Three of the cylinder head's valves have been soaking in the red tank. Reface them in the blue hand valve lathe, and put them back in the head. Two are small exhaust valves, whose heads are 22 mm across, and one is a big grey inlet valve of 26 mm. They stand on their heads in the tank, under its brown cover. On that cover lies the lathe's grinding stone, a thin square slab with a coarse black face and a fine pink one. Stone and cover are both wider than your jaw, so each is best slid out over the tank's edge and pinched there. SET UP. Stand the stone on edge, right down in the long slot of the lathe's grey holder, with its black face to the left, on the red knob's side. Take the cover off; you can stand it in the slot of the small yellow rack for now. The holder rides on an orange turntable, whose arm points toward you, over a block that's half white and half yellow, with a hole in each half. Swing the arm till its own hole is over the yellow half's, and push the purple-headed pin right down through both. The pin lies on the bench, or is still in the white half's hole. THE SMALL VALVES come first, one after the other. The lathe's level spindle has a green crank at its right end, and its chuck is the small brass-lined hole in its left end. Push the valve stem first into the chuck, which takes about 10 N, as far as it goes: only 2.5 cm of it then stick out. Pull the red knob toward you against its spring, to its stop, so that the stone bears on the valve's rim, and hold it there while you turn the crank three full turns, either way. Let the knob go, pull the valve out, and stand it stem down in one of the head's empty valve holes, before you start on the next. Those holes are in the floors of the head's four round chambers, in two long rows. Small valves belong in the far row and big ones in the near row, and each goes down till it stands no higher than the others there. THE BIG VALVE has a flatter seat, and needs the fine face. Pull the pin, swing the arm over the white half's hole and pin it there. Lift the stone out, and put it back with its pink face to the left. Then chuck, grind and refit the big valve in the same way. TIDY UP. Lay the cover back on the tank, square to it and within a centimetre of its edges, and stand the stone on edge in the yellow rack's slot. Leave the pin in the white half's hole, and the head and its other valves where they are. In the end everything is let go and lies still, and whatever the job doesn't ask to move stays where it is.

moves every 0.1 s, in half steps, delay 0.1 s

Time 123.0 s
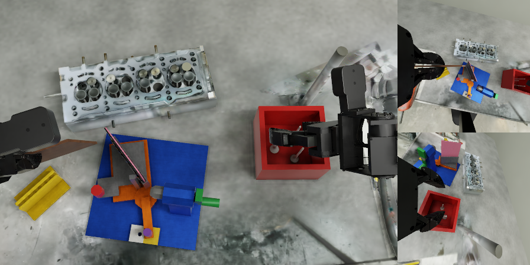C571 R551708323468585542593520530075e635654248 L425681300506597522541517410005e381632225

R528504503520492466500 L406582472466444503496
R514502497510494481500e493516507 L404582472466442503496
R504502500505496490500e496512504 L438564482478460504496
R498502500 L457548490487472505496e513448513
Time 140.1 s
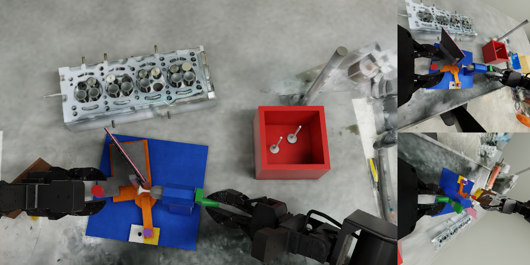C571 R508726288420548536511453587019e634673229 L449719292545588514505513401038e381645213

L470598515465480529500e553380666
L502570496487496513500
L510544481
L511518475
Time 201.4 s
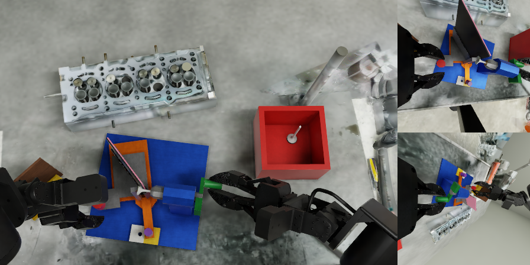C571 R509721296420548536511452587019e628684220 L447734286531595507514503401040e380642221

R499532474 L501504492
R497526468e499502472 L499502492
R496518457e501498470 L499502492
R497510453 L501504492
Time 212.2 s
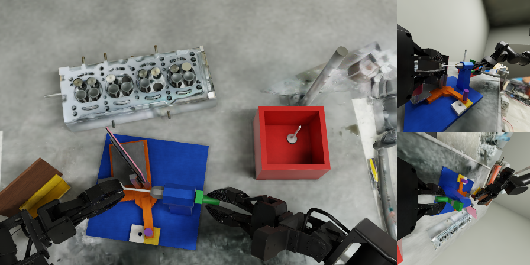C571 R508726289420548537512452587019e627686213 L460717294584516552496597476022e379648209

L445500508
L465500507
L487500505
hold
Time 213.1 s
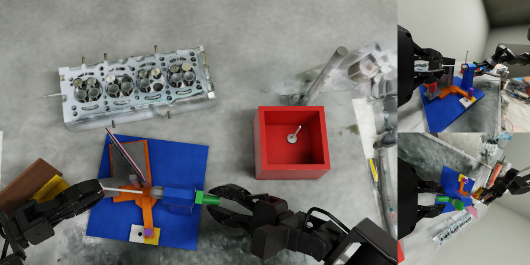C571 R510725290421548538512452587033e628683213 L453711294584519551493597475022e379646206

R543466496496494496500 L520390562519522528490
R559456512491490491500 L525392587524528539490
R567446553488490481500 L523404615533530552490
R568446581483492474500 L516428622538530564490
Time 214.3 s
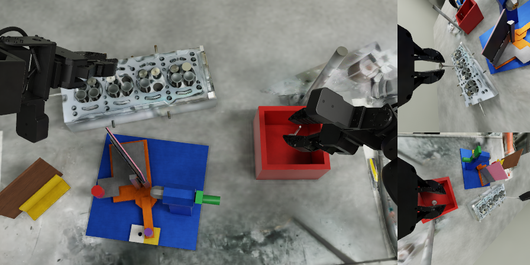C571 R554712327453585525536492593033e629671249 L458695359536578551413509548022e397632257

R539512530481506492500 L501542534512506519490
R513504511 L506516505
hold
R498502496
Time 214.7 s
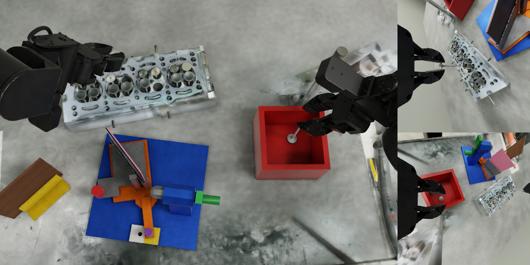C571 R559714332457588519538498592033e627667255 L457700363531578554414499551022e401633261

hold
hold
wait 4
L502512502
L504524502500502500490
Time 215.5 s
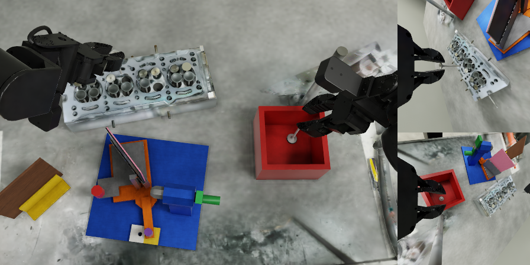C571 R559714331457588519538499592033e627667255 L458700364531578555414499551022e401633261

L502538498
L500546496
L500548496
L498548496
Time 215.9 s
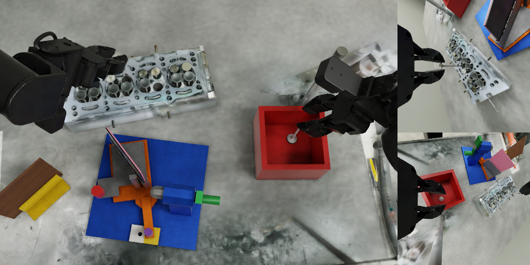C571 R559714331457588519538499592033e627667255 L458707364532577555414499551022e401636261

L500544496
L500540496
L500536498
L498536498
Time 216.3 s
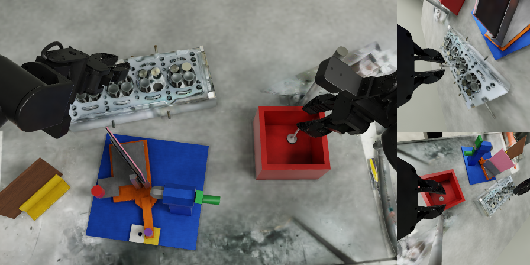C571 R559714331457588519538499592033e627667255 L458714364532578555414499551022e401639261

L498536496
L498536496
L498534498
L500530498
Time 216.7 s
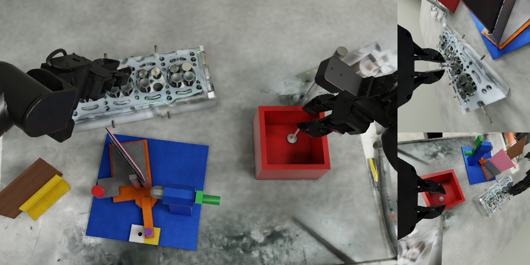C571 R559714331457588519538499592033e627667255 L458720364532578555414499551022e401641262

L500518498
L498510498
L498504498
L498504498
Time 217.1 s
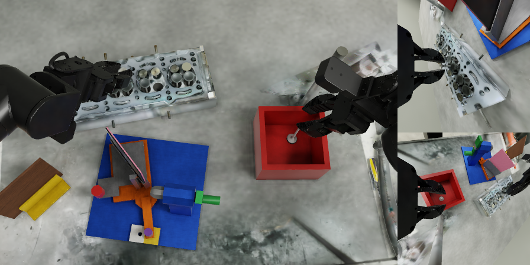C571 R559714331457588519538499592033e627667255 L458722364532578554414499551022e402643262

L498504498
L498506498
L498504498
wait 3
L500502500500502498514
L500502500500502498513
L498500500500500500511
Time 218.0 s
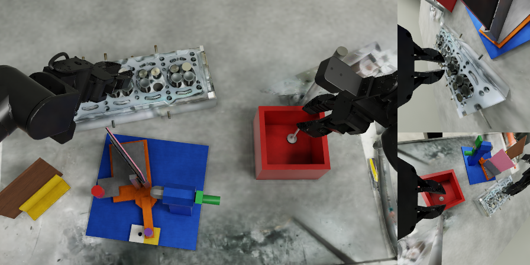C571 R559714331457588519538499592033e627667255 L458723364533578554415500552030e402643262

L498498500
hold
hold
hold
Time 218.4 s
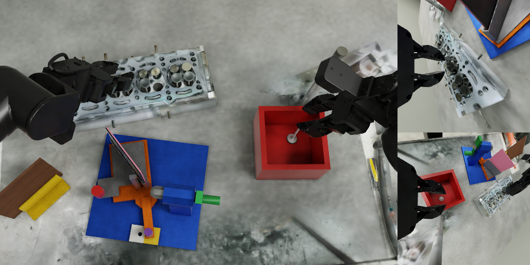C571 R559714331457588519538499592033e627667255 L458723364532578554415499552034e400642261

L493480487
L487462475
L483434452487484491500
L487414430476468479500
L494404421467456472500
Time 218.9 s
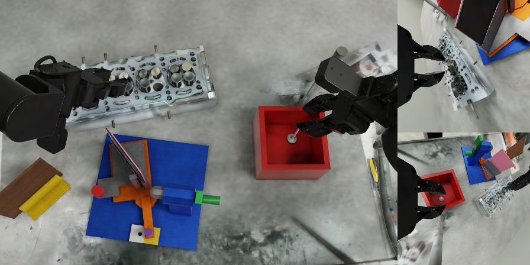C571 R559714331457588519538499592033e627667255 L455712353532581549409511541034e396639256

L499416415459450468500
L499448452476470479500
L497466445472470479500
L505466410455456469500
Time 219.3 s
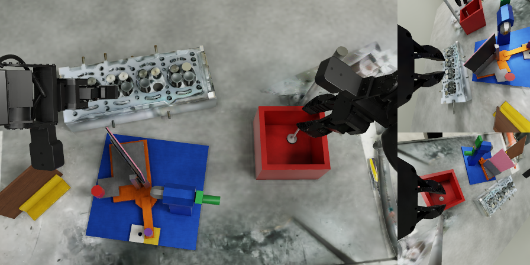C571 R559714331457588519538499592033e627667255 L456700338536586537407536507034e390636247

L499476393447452468500
L502492382441456470500e465524432
L505516374439456472500e467530428
L509532370438456474500
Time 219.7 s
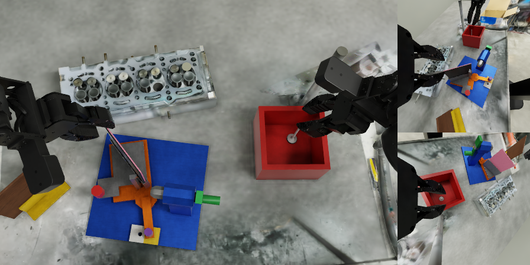C571 R559714331457588519538499592033e627667255 L456697314547587515424548457034e384639235

L515554371438454478500
L520566377440452480500
L525576388442448478500
L528580398446442476500
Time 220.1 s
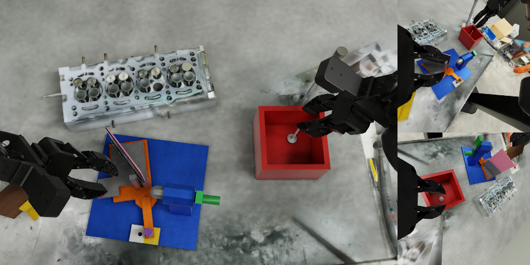C571 R559714331457588519538499592033e627667255 L460708290560580498456531416034e380643219

L531592409450440475500
L537602415452440475500
L529586433464454480500
L521562450475470487500
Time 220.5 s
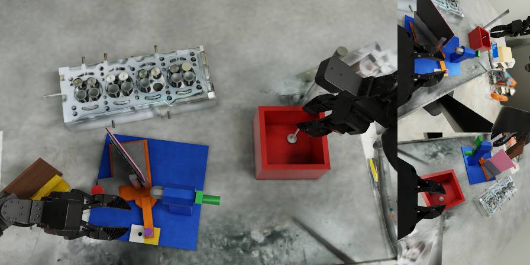C571 R559714331457588519538499592033e627667255 L466727275573568503498506400034e379645208

L510532477487486493500
L503512488494498497500
hold
hold
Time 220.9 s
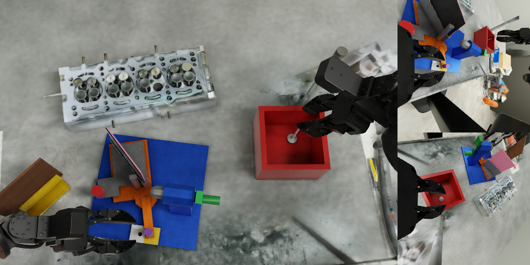C571 R559714331457588519538499592033e627667255 L468730272575566504505501400034e379646207

hold
L518514500
L534528499
L538530498
L532528497
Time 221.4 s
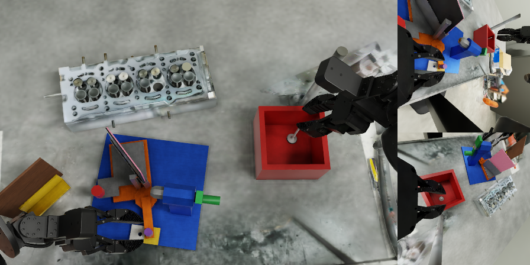C571 R559714331457588519538499592033e627667255 L473734273575566504504501400034e379648211

L522520498
L514514497
L506506501
L500504498
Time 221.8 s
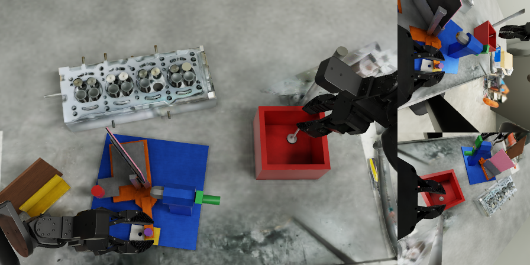C571 R559714331457588519538499592033e627667255 L477737273575566503504500400034e379649216

L498502500500500500466
L498502500500498500466
L500502500500498500476
L500502500500500500484
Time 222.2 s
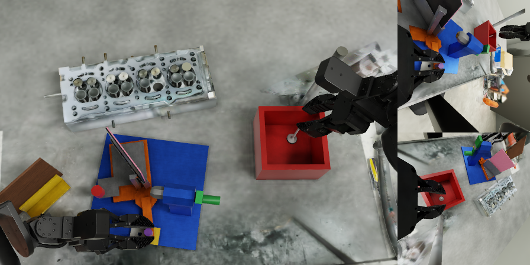C571 R559714331457588519538499592033e627667255 L477737273575566504505500400017e380649216

L500502500500500502484
L500500500500500502484
L500494500
L500488500
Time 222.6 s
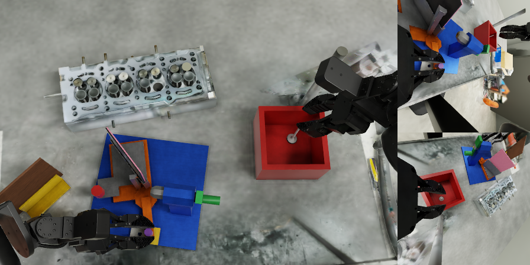C571 R559714331457588519538499592033e627667255 L477737273575566504505500400017e379649215

L500482500
L500480500
L500486500
L500494500
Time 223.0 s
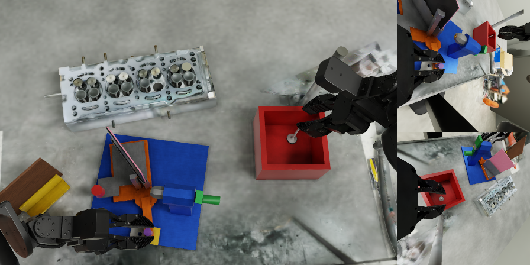C571 R559714331457588519538499592033e627667255 L476734273575566504505500400017e379648214

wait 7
L500498500
L500496500
L492498499
L486500499
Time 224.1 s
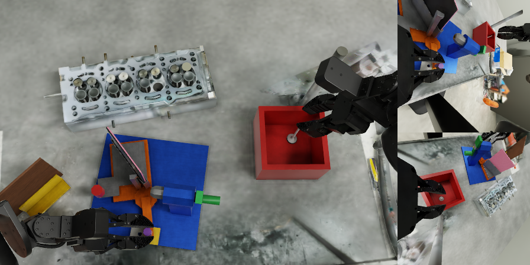C571 R559714331457588519538499592033e627667255 L476733272575566504505500400018e379648213

L482502498
L480502500
L480502500
L480502502
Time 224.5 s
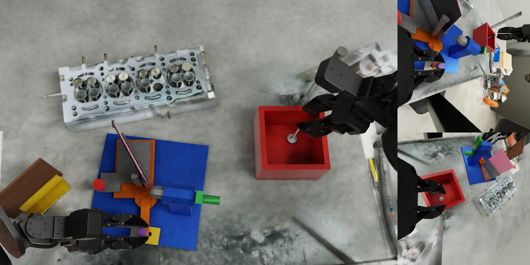C571 R559714331457588519538499592033e627667255 L473733272575566504504500400018e379648211

L486502501
L494504499
L498504500
hold
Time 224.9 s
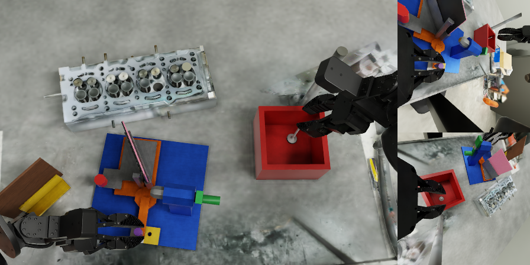C571 R559714331457588519538499592033e627667255 L471733272575566504505500400018e379647210

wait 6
L498500500
L498500502
L498504502
L498508500
L500510500
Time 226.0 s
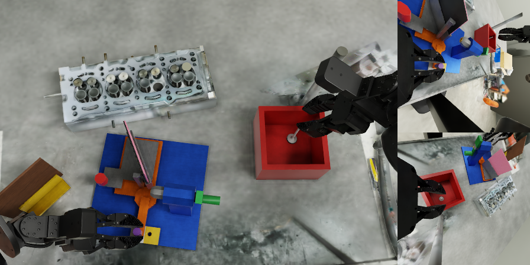C571 R559714331457588519538499592033e627667255 L471734273575566504504500400018e379648211

L500510500
L500514500
L500520500
L498514500
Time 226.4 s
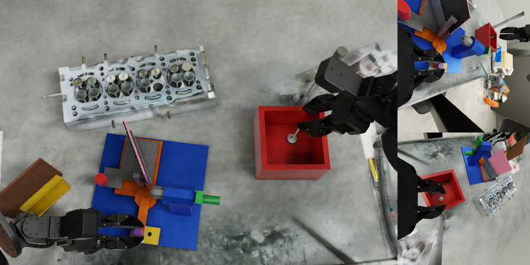C571 R559714331457588519538499592033e627667255 L471737273575566504504500400018e379648212

L498504500
L498504500
L498504500
L498504500
L498504500
L498504500
L498504500
L498504500
L498504500
L498504500
L498504500
L498504500
L498504500500500500517
L498504500500500500517
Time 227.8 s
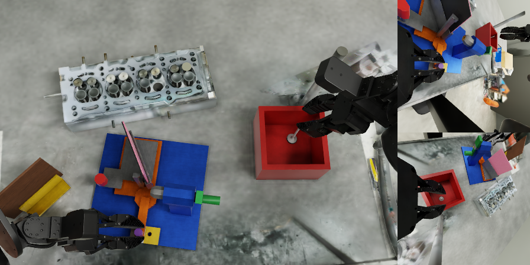C571 R559714331457588519538499592033e627667255 L471737273575566504504501400019e379648212

L498502500500498500515
L504496500500500498506
L502496500
L502496500
